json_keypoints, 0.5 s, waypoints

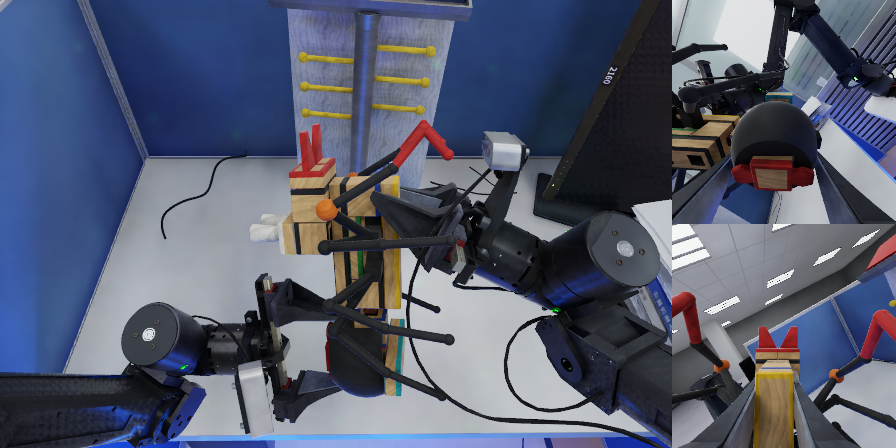R 295 -56 392, 38 89 27, 84 -21 -49, 31. L 214 -17 241, -12 -97 19, -54 -10 -84, 76. Camera -2 2 703, 65 -3 -76, -3 -100 1
{"right": {"points": [250.0, -162.4, 360.0, 273.6, -50.7, 405.1, 316.9, -61.3, 379.7]}, "left": {"points": [229.2, 100.2, 218.2, 188.6, -21.2, 201.0, 240.0, -12.0, 281.3]}}

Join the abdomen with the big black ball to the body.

{"right": {"points": [251.2, -162.3, 360.2, 286.4, -52.9, 396.3, 303.3, -56.9, 386.3]}, "left": {"points": [229.0, 100.0, 219.0, 201.6, -19.9, 220.3, 230.4, -13.6, 266.2]}}
